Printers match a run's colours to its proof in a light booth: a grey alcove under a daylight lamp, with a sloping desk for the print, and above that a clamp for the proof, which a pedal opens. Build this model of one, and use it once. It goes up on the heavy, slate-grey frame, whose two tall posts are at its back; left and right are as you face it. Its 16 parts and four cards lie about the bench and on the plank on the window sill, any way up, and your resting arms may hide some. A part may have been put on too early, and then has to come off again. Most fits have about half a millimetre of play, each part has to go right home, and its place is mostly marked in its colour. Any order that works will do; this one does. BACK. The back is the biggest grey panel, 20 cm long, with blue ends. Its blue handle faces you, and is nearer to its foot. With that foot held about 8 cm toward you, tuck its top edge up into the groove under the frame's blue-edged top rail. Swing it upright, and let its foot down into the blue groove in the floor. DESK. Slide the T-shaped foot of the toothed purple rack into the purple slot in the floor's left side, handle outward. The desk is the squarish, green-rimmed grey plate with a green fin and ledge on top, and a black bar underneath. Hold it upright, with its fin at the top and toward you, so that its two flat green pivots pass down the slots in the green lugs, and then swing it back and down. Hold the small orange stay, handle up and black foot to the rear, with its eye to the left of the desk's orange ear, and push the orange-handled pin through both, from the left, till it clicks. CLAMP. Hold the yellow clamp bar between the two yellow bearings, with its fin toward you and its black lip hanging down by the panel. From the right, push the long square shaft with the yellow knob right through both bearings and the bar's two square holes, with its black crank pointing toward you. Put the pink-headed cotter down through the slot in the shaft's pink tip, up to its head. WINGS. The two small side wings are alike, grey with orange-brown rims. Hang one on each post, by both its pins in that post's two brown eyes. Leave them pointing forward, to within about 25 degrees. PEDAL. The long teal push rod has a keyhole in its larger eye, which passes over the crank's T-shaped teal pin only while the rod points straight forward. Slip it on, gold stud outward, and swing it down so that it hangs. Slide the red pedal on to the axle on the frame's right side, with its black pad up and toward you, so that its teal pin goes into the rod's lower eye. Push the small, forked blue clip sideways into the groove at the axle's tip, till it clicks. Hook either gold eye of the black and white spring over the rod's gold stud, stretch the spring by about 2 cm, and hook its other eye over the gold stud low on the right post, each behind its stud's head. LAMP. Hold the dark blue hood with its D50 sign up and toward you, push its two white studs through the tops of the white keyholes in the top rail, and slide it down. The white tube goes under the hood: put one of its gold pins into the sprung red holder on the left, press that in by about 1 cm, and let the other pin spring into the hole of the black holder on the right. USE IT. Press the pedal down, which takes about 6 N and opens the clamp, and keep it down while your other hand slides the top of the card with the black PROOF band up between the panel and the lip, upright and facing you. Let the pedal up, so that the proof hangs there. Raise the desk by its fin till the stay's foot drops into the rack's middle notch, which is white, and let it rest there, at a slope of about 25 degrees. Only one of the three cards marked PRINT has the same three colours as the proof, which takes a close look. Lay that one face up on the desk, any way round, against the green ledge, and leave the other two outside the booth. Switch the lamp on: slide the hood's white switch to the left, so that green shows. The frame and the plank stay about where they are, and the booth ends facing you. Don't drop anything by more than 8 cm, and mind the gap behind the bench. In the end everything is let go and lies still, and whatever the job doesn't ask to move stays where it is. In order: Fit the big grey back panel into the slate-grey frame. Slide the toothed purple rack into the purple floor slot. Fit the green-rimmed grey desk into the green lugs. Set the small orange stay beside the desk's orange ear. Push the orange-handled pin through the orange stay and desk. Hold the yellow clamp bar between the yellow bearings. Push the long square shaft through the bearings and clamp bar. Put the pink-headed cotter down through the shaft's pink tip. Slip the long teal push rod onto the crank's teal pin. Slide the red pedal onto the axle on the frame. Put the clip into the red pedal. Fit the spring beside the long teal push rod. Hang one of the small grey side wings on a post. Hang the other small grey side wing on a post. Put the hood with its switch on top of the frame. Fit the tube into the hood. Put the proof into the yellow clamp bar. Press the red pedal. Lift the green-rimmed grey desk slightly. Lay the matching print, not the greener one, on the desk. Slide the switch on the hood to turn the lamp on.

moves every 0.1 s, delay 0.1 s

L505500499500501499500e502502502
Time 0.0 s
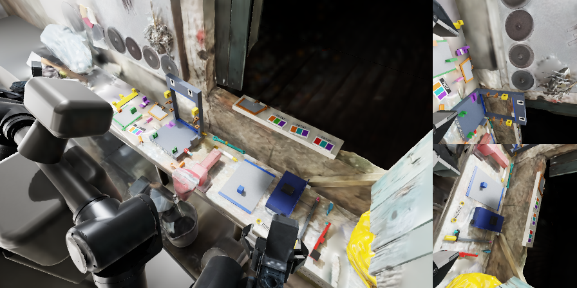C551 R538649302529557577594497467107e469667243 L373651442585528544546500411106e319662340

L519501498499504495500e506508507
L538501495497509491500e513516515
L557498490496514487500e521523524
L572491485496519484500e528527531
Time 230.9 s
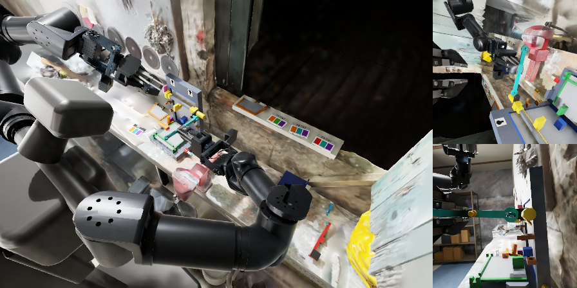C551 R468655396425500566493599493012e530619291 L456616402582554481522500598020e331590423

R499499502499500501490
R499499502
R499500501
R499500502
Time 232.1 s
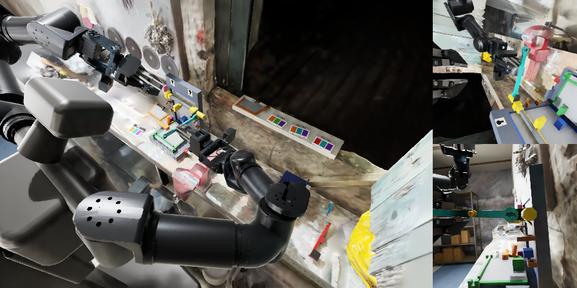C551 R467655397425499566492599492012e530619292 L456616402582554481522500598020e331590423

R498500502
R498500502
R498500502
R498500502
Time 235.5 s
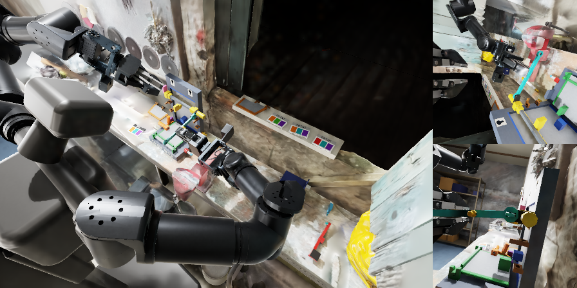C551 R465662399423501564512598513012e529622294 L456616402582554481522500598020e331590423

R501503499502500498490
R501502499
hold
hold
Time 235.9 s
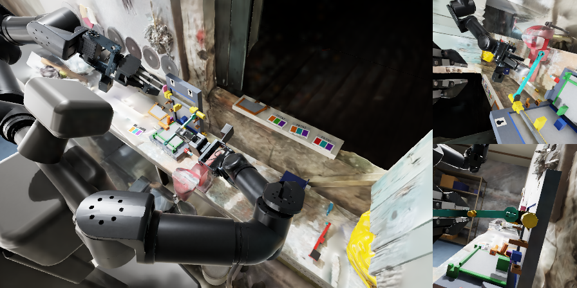C551 R465662399423501564514598516012e529622294 L456616402582554481522500598020e331590423

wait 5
R501504501504500496490
R502508502508500493490
R502509502509500493490
R502509503509500492490
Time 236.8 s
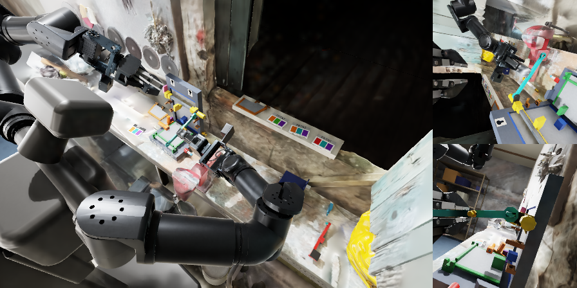C551 R466664399423501564520595523012e529623294 L456616402582554481522500598020e331590423

R503510503509500492490
R503509503509500493490
R503510503508500493490
R503510504508500492490
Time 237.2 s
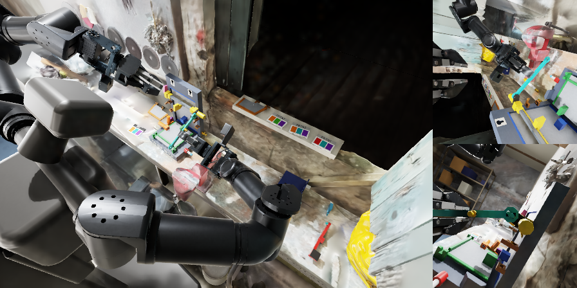C551 R467668400423501564531588536012e528625294 L456616402582554481522500598020e331590423

R503509505509500492490
R504509505509500492490
R504509505509501492490
R504509505509501493490
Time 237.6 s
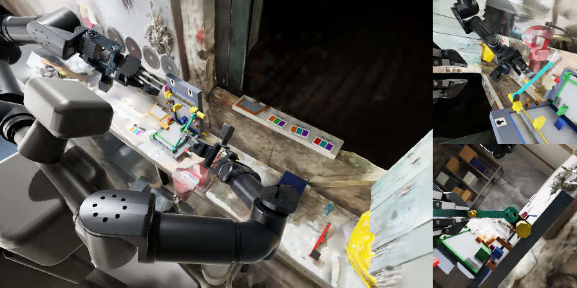C551 R469671402423501564541578548012e528627295 L456616402582554481522500598020e331590423

R504508505508500493490
R504509505508500492490
R505507506509500492490
R505507506509500492490
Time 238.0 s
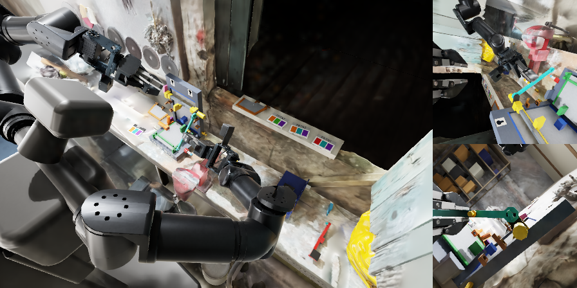C551 R470674404423501564549566557012e527629297 L456616402582554481522500598020e331590423

R505507506509500492490
R505507506509500493490
R505507507509500493490
R505507507509500492490
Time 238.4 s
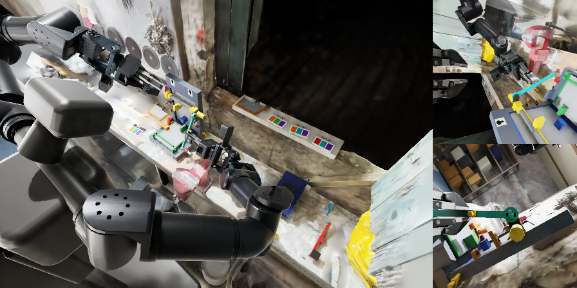C551 R472676406423501564556551566012e526631299 L456616402582554481522500598020e331590423

R505506507508500492490
R505505506508500493490
R505504506508500493490
R505504506507501494490
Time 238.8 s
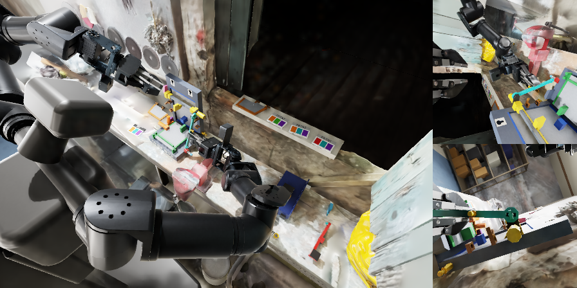C551 R474678408423502564560536571012e524634301 L456616402582554481522500598020e331590423

R504503506506501495490
R504502505505500495490
R504502505505500495490
R504501505505500496490
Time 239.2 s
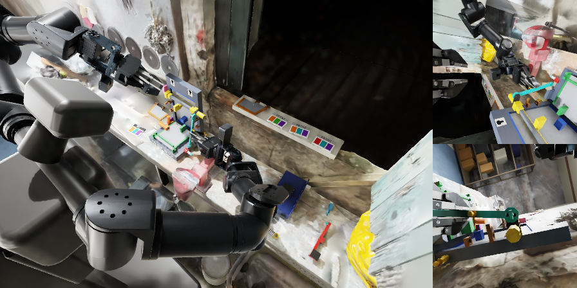C551 R476679410424502565563525574012e523635303 L456616402582554481522500598020e331590423

R503500505505500497490
R503500505504500497490
R503500504504500497490
R502500503503501497490
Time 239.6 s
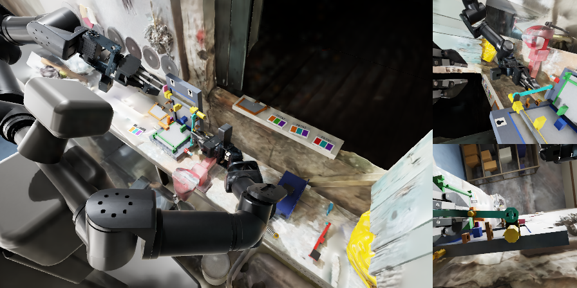C551 R477680412423502564564517575012e523636304 L456616402582554481522500598020e331590423

R502500503503501498490
R502500503503500498490
R502500503503500498490
R502500503503500498490
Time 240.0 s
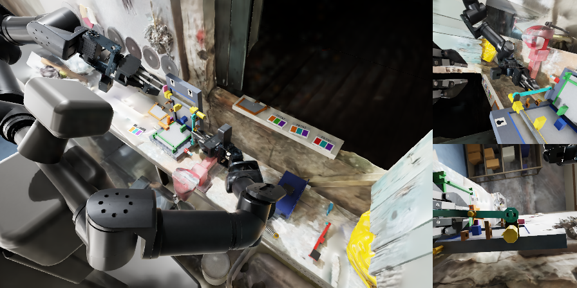C551 R478680412424502565564512576012e522637305 L456616402582554481522500598020e331590423

R502500503502500498490
R502500503502500498490
R502499503503500497490
R502499504503500498490
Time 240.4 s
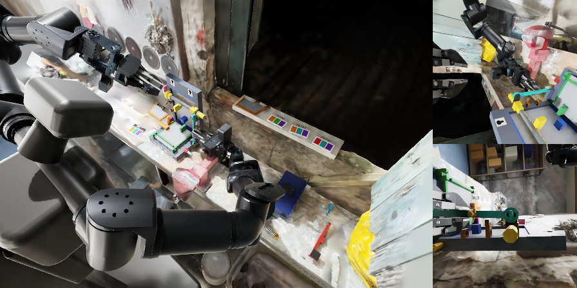C551 R479680413424502565565507576012e521638306 L456616402582554481522500598020e331590423

R502499504503500498490
R502500503503500498490
R502500503503501498490
R501500503
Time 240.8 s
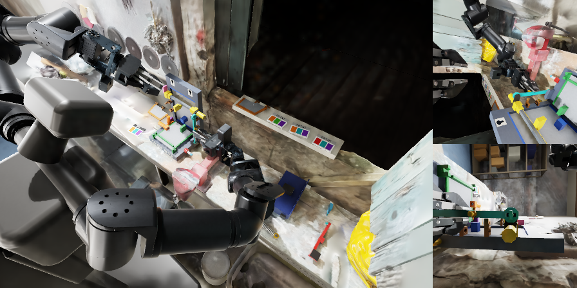C551 R479680414424502565565502576012e521638307 L456616402582554481522500598020e331590423

R501499502
hold
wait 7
R500500500500500499514
R500500500500500499508
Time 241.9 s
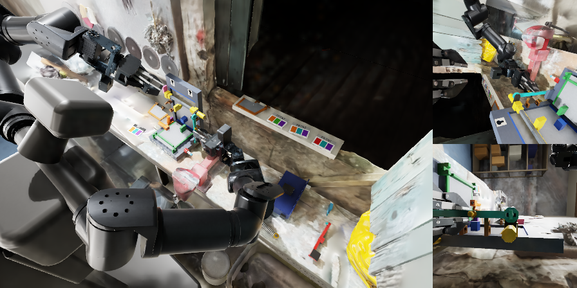C551 R479680414424502565565501576012e521639307 L456616402582554481522500598020e331590423

R500500500500500500506
hold
hold
hold
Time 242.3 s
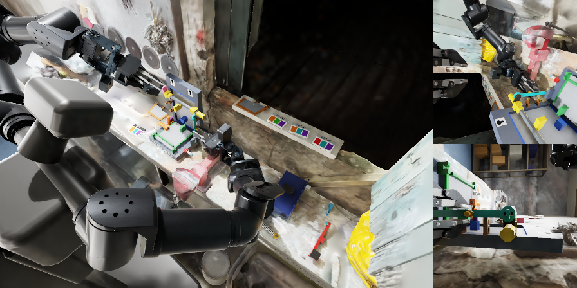C551 R480680415424502565565501576019e521638307 L456616402582554481522500598020e331590423

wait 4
R509500492e502499494
R525500478e507496482
R532500474e508496478
R520501485e504498486
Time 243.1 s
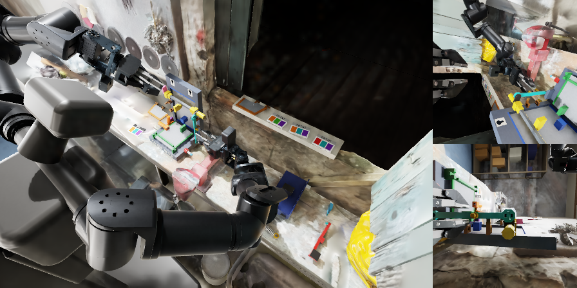C551 R485680409424502564564501576019e522638304 L456616402582554481522500598020e331590423

R505500496
R499498500
hold
hold
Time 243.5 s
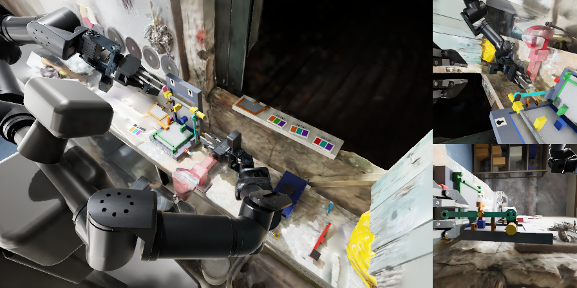C551 R488680407424502565565501576019e523638301 L456616402582554481522500598020e331590423

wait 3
R502499498e500501497
R508497493503502498500e501503488
R516494486506505495500e502504475
R525491478508508492500e502504463
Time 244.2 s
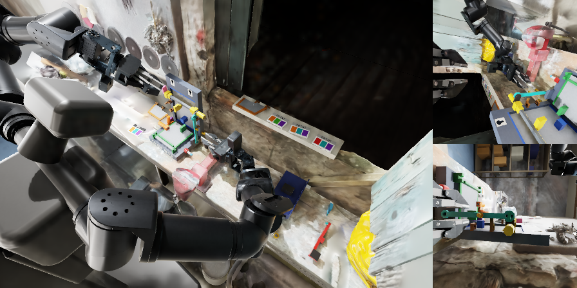C551 R490679405425502566566496575019e523638297 L456616402582554481522500598020e331590423

R532487471510509489500e502502454
R538485466510510485500e500498449
R540484462510510482500e499493447
R539483461509510480500e497488449
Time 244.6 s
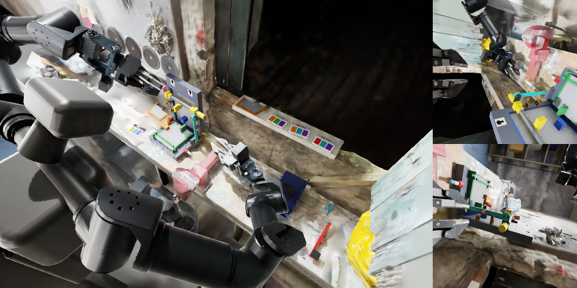C551 R502674394434506575571472565019e524638280 L456616402582554481522500598020e331590423

R534485463507508479500e496484454
R527486467505505480500e496483462
R520489474503503484500e496485472
R512493484502502491500e497490483
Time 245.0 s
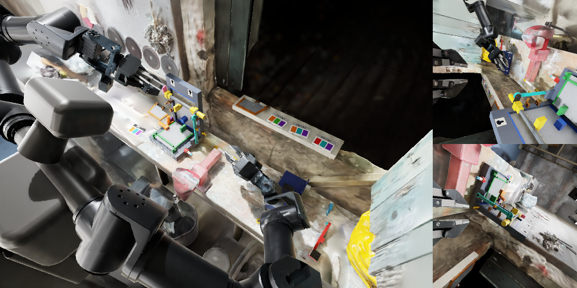C551 R514668380444517581564446555019e523632264 L456616402582554481522500598020e331590423

R504497493501501497500e499496493
hold
hold
hold
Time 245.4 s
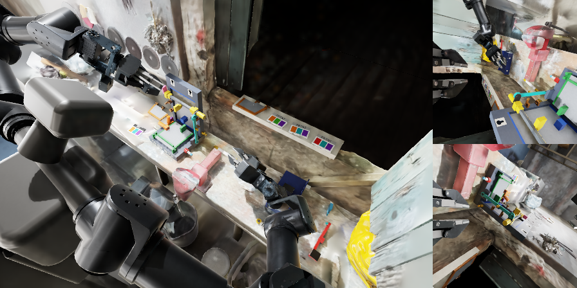C551 R516667377446519582562442553019e522630260 L456616402582554481522500598020e331590423

hold
R503501497500501498500e500499498
R512505489499502494500e498495492
R523509477497503489500e497489484
R535513466495505483500e495482477
R543514455493505478500e493474472
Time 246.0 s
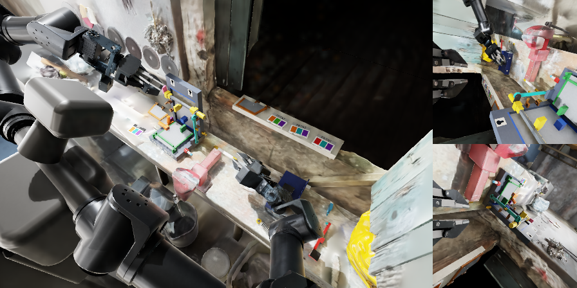C551 R522669371451527583556436553019e521626256 L456616402582554481522500598020e331590423

R548513446490504473500e492466472
R550511440487501470500e492458475
R549506438484497467500e493452481
R550497442482493465500e494447490
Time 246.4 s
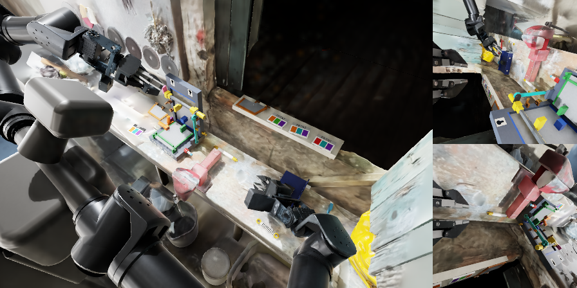C551 R541675350469556577528428563019e519612247 L456616402582554481522500598020e331590423

R548488449481489466500e497441501
R541491453476483465500e500438514
R537488464475480467500e502441524
R529485481478478473500e503451531
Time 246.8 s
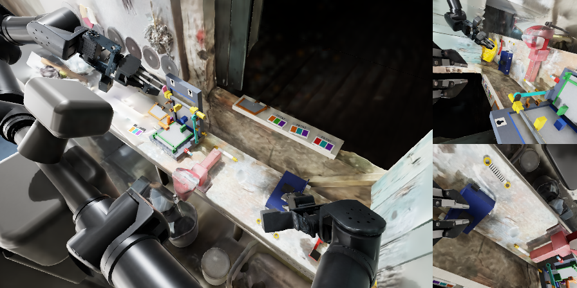C551 R559670331493583555482445581019e517591247 L456616402582554481522500598020e331590423

R523486494480478477500e504461535
R518487503482480481500e504469535
R511490509485482486500e503478532
R507494510489486490500e503485526
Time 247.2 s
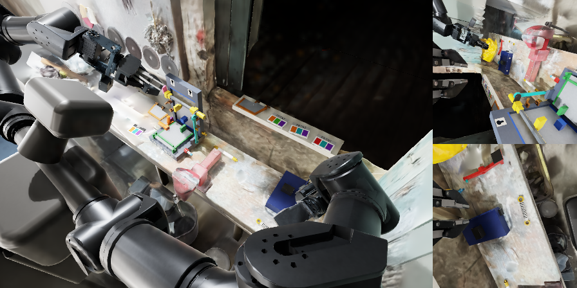C551 R569663329509595531444479580019e518576259 L456616402582554481522500598020e331590423

R504498507494492494500e502492516
R501500503498497498500e501497506
hold
hold
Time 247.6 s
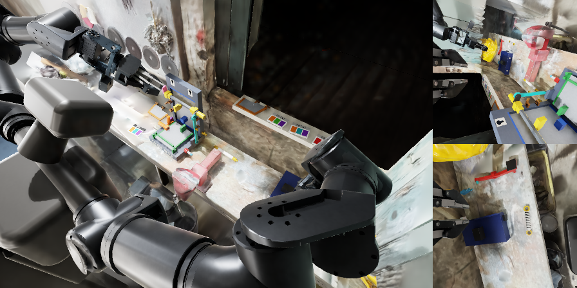C551 R570662331513596525435489575019e519573265 L456616402582554481522500598020e331590423

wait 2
R505508496499501500500e501500504
R517529484497501499500e505502512
R529554466494499497500e509506520
R530569449491496497500e512510526
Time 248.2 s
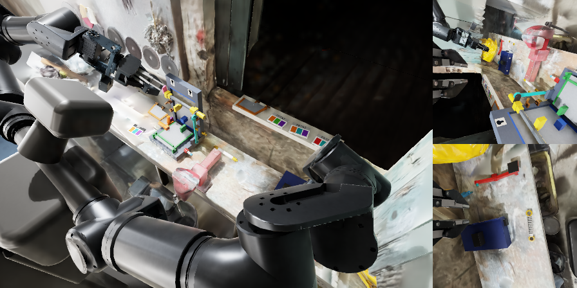C551 R575669329515596525434491575019e520573268 L456616402582554481522500598020e331590423

R523568442490492499500e512513528
R514555445490490501500e511514525
R506535460492492501500e507510517
R502515480495497501500e503505508
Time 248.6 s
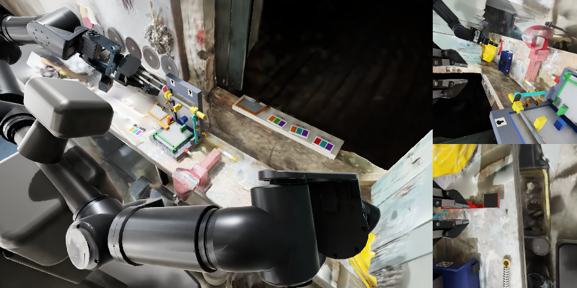C551 R583691311514598517426499567019e524577277 L456616402582554481522500598020e331590423

R501504494
hold
hold
hold
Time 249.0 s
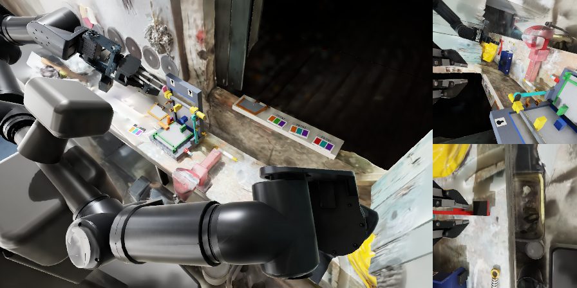C551 R584694308513598514425501566019e525579279 L456616402582554481522500598020e331590423

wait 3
R501502500
R502505501501500499500
R501506502
R501507501
R501506501
